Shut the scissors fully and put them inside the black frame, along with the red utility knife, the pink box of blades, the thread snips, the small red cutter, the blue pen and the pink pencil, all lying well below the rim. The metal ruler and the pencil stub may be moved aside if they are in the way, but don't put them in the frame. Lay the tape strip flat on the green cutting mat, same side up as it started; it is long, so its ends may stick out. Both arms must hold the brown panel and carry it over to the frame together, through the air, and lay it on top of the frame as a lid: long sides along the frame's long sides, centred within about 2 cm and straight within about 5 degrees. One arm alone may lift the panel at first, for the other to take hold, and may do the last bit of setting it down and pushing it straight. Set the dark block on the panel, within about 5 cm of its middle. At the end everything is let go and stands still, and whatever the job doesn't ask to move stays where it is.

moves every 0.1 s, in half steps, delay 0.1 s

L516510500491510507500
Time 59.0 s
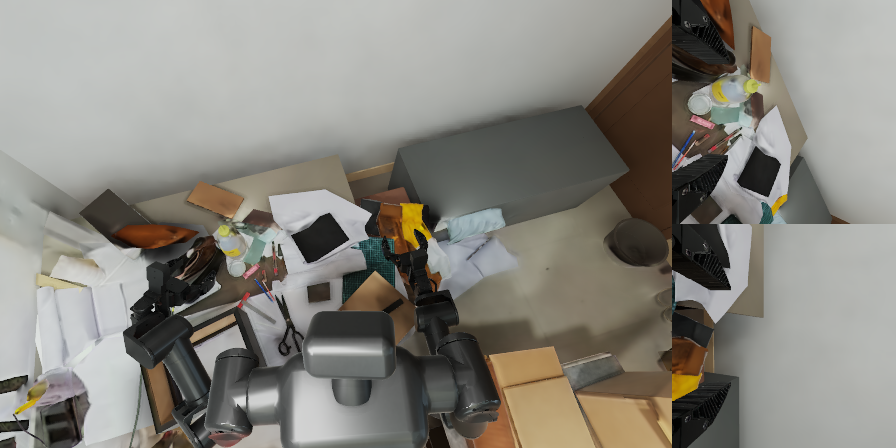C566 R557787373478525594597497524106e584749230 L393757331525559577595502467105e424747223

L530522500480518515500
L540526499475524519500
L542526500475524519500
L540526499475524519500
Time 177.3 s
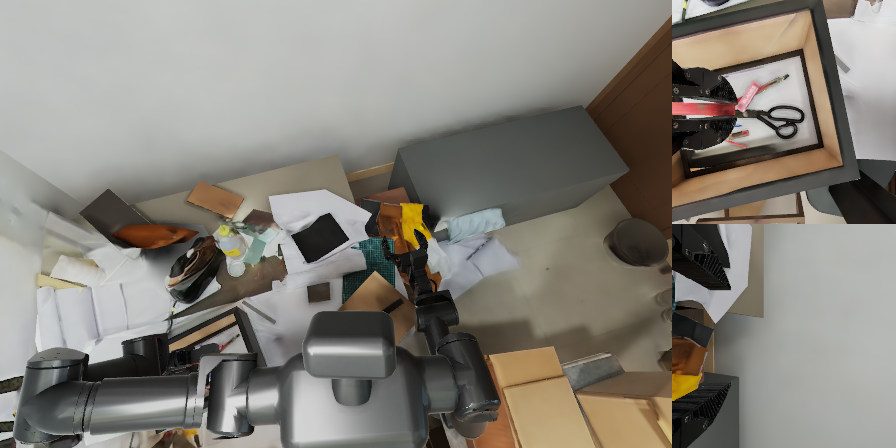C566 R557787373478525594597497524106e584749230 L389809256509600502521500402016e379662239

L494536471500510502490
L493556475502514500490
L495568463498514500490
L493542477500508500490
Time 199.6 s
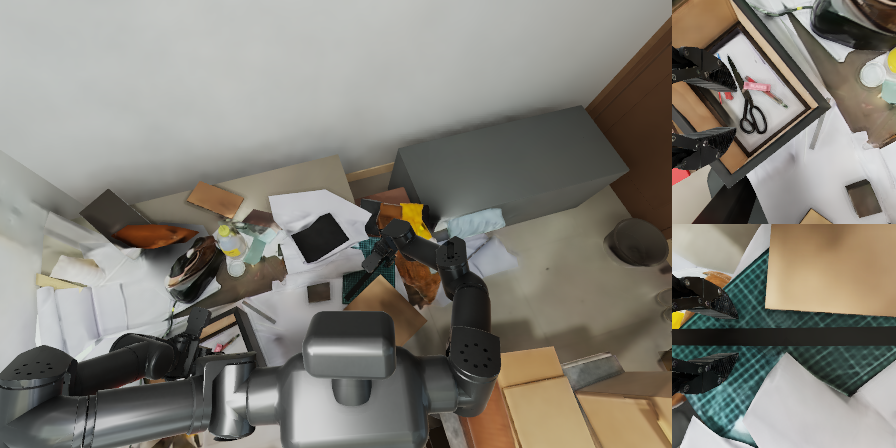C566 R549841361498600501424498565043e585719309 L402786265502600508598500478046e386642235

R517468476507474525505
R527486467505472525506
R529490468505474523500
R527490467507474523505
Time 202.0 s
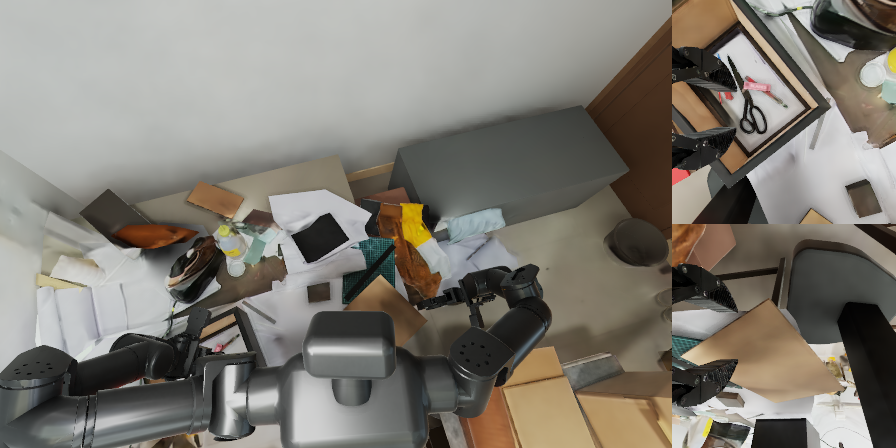C566 R584834310429568484433427486059e618713290 L402786265502600508598500478046e386642235

R492532485
R494526487
R497520492500500500500
R497516494
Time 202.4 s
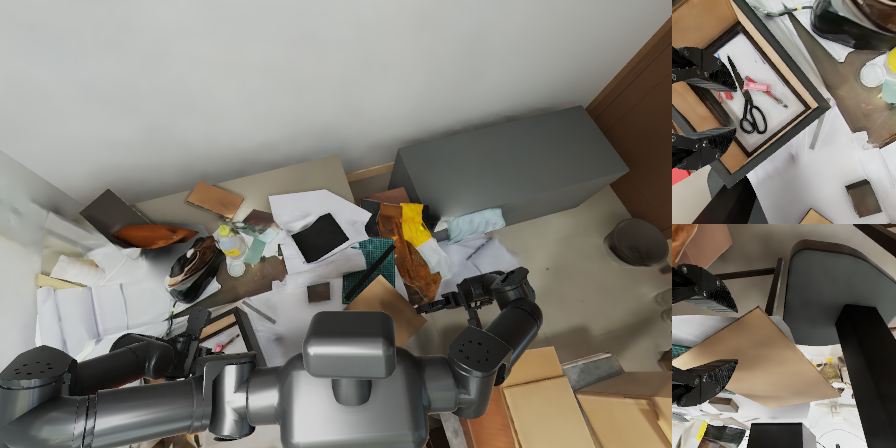C566 R583840307429568483434427485059e615718289 L402786265502600508598500478046e386642235

R497514495502500502500
R495512495
R497512495
R494510497500498502500
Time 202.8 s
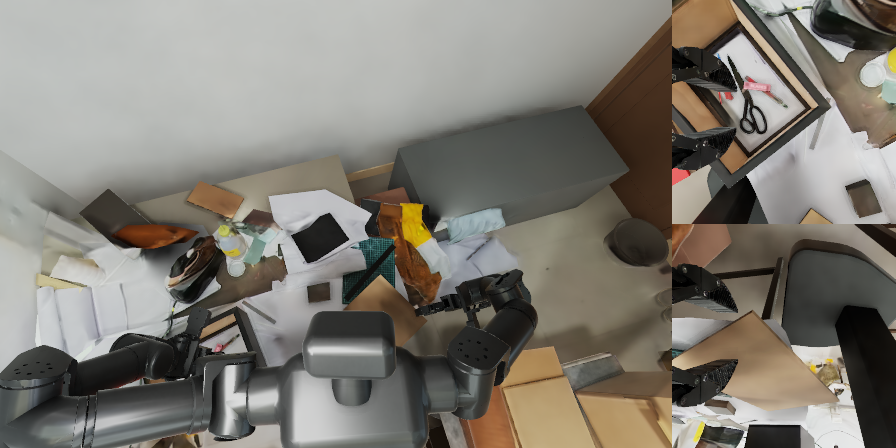C566 R582842306428568483434426485059e613720289 L402786265502600508598500478046e386642235

R496506499
hold
hold
hold
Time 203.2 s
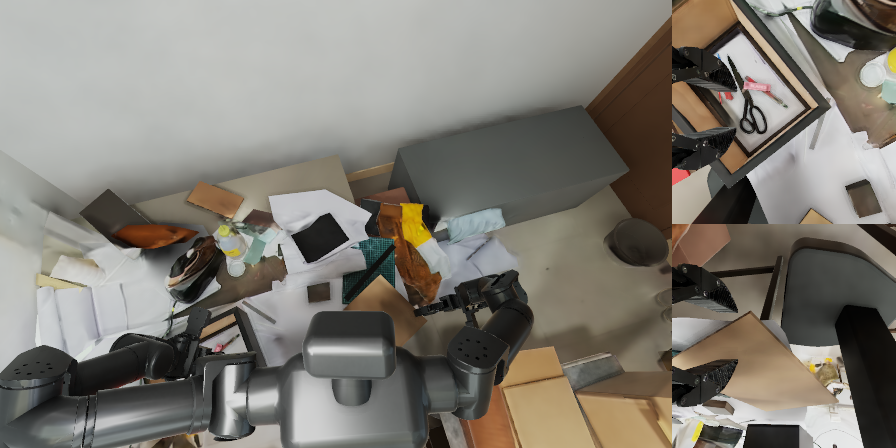C566 R582843306428567483435426484059e612722289 L402786265502600508598500478046e386643236

hold
L508504503500500498500e497504504
L533514509500500488500e490518511
L569528515500498474500e479538519
L604540522499496460500e472558528
L633542528501494450500e467578532
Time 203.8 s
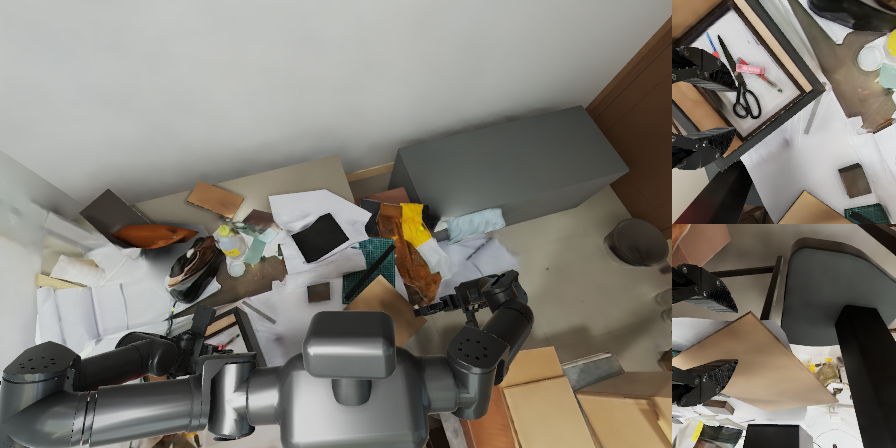C566 R582843306428567483435426484059e612722289 L415790268519598509596483480046e383650238

L659538534500490439500e468596528
L674526540501484432500e471614520
L679510548504476428500e479626507
L670494557504468424500e489634490
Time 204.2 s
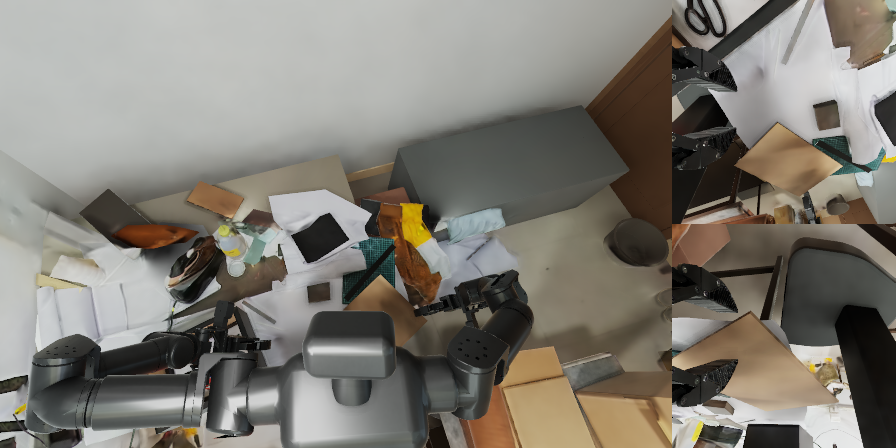C566 R582843306428567483435426484059e612722289 L450795277561578515579440489046e378671241

L646478566506460424500e502638470
L609470575510452427500e515632452
L570466580511446431500e527624435
L518474575510438441500e540610413
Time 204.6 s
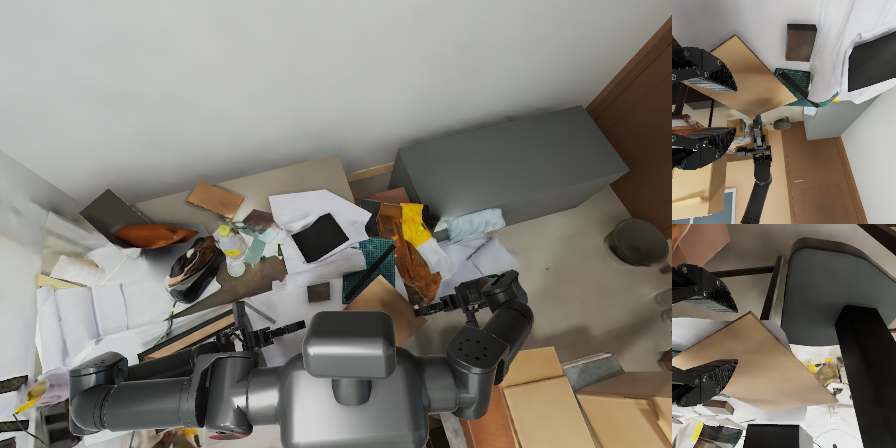C566 R582843306428567483435426484059e612722289 L475788293583534544537407502046e380696233

L469486562511434451500e550590400
L432500541511432461500e556570399
L407512520510434471500e560552401
L396520496507438481500e559534407
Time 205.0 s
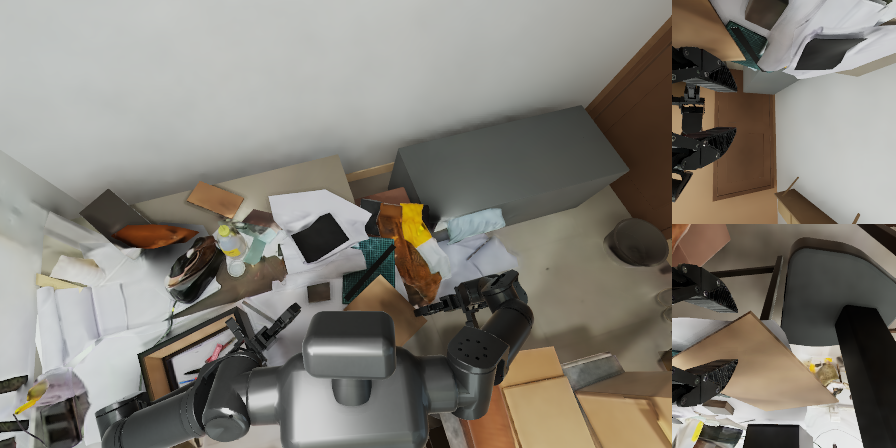C566 R582843306428567483435426484059e612722289 L464785303560506580505400503046e390712215

L394522480505444491500e556520417
L406522467505454497500e548510432
L428518468502468498500e537504451
L457512478500480500500e522500471
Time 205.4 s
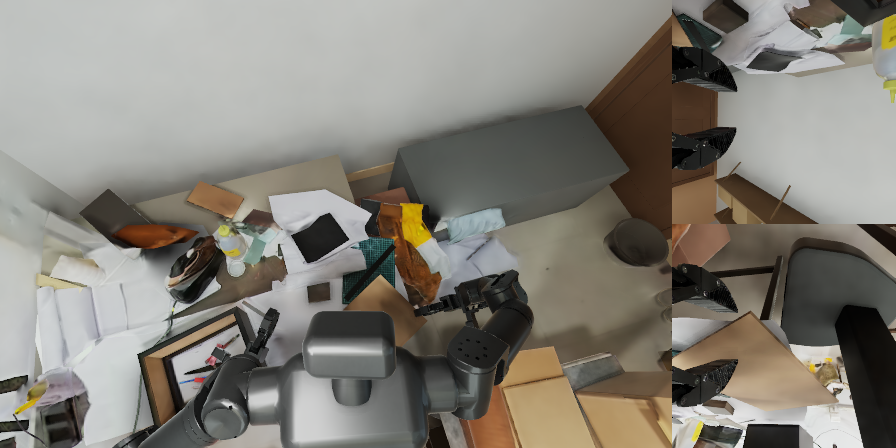C566 R582843306428567483435426484059e612722289 L446789298531500595500400500046e399716202

L481506489500492500500e510500487
L495502495
hold
hold
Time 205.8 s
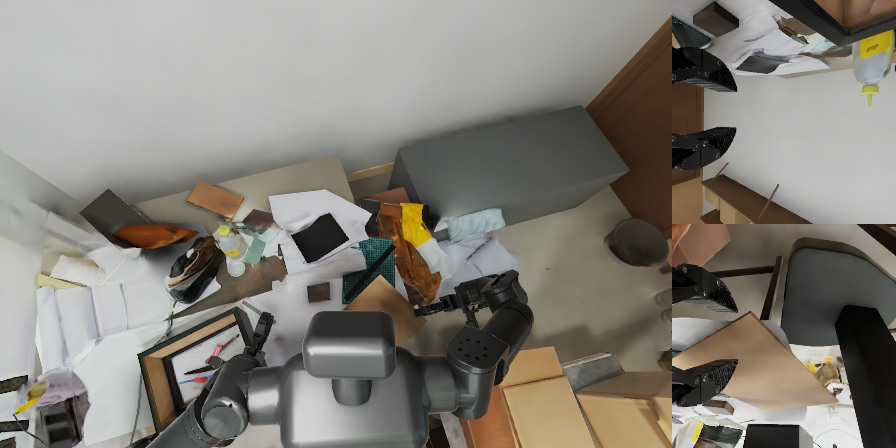C566 R582843306428567483435426484059e612722289 L444789297528500596500400500046e401716199

hold
R496504499
R492508499
R490508499
R490508501
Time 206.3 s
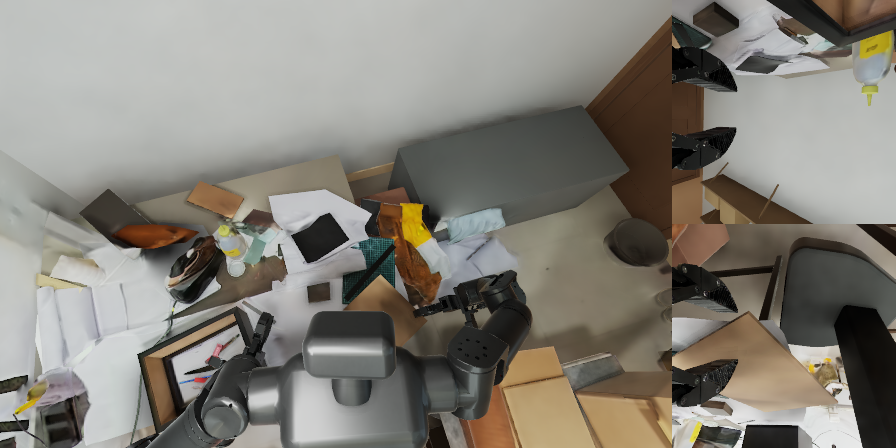C566 R581844305428567482435426484059e611723289 L444789297528500596500400500046e401716199

R490508501
R490508501
R490508501
R488510502
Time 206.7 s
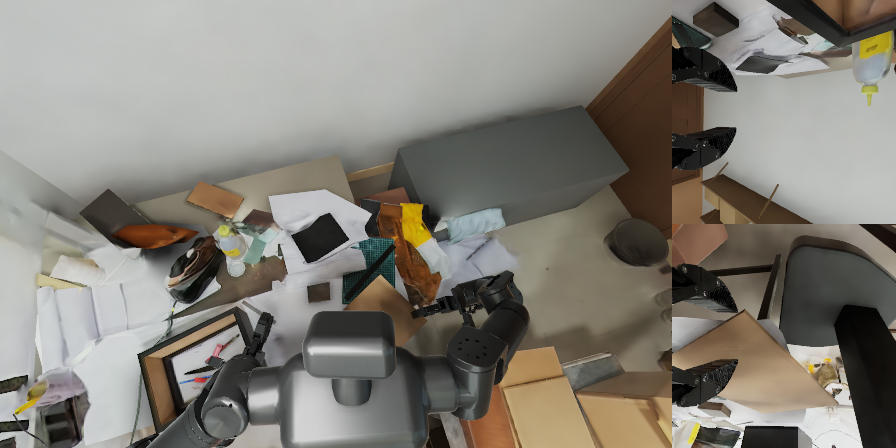C566 R579846304428567482435426484059e610724289 L444789297528500596500400500046e401716199

R490508503
R490508501
R490508501
R490508501
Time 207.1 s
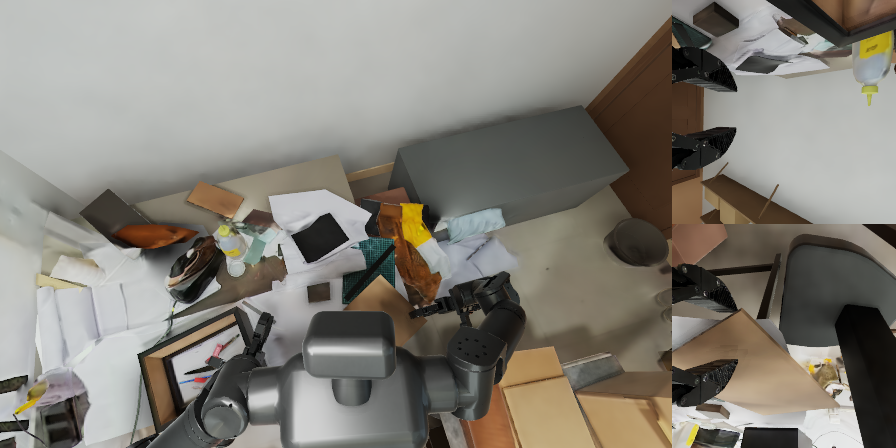C566 R577848304428567482435426484059e608726289 L444789297528500596500400500046e401716199

R490508503
R488508500
R488506500
R490508501
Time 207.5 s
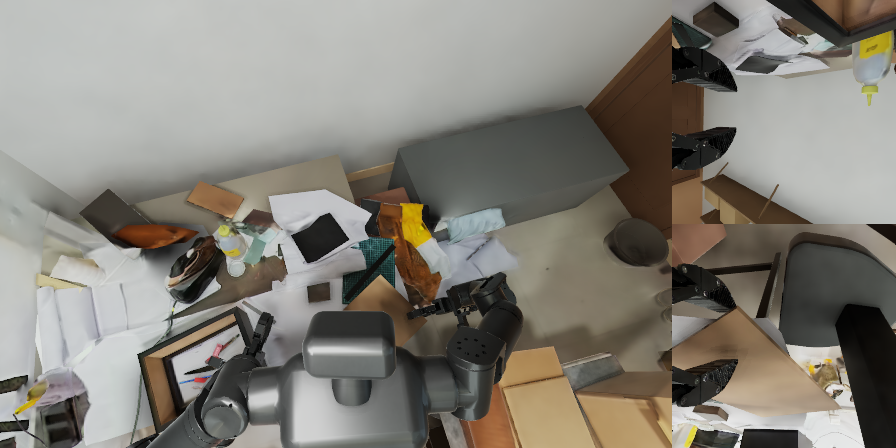C566 R576849304428567482435426484059e607727289 L444789297528500596500400500046e401716199

R488510502
R488508502
R494502501
hold
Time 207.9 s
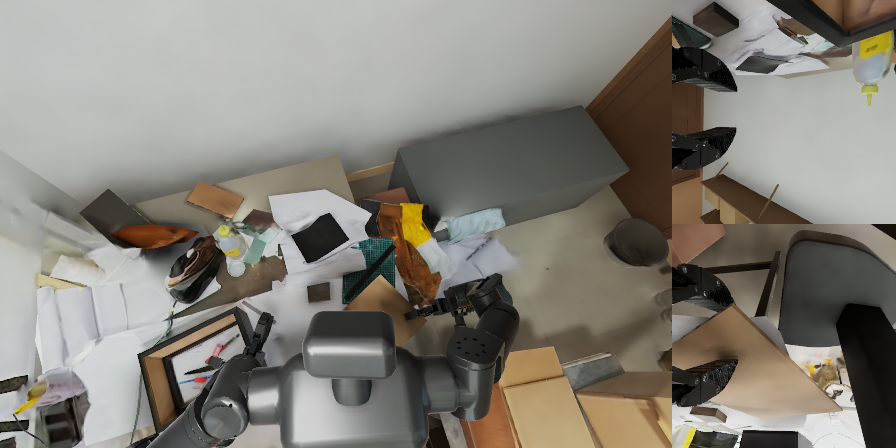C566 R574851303428567482435426484059e605729288 L444789297528500596500400500046e401716199

hold
R501500504
R501500504
hold
hold
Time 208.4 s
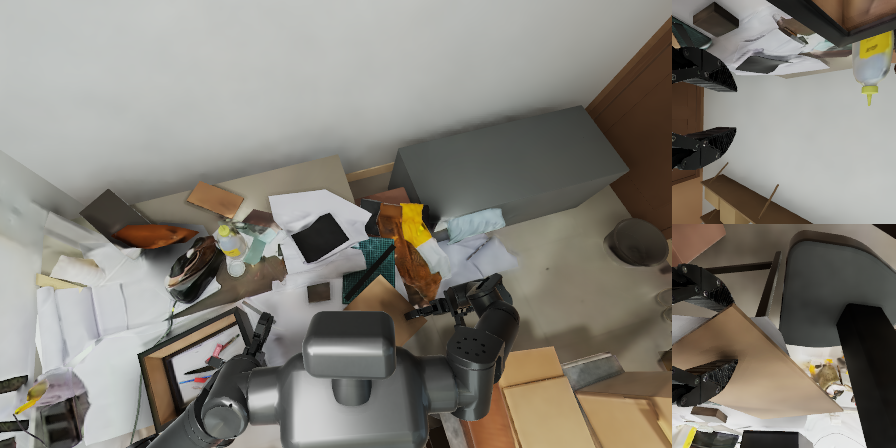C566 R574851304428567483435426484059e605729288 L444789297528500596500400500046e401716199

hold
R508486503500502502483
R516474504500502502483
R515456506496500512475
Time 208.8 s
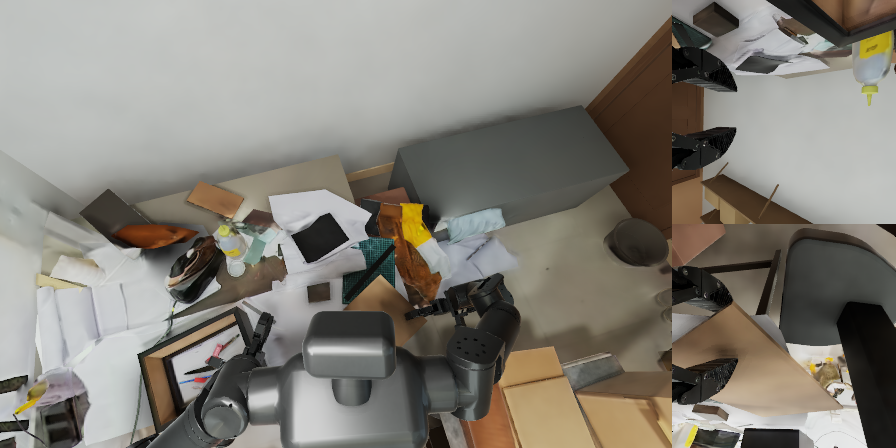C566 R575848304427566484436425485048e606728288 L444789297528500596500400500046e401716199

R508446503495498524483
R506444503494500527478
R502446498493500525484
R499442496493498525479
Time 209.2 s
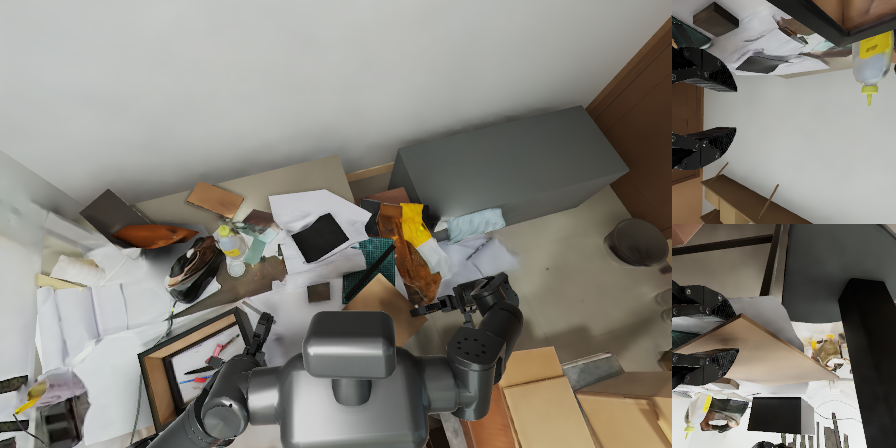C566 R576836305416550481451414488025e607728288 L444789297528500596500400500046e401716199

R495438495492498527486
R493438495492498527486
R491438495493498525491
R489434494495500522490e530472502
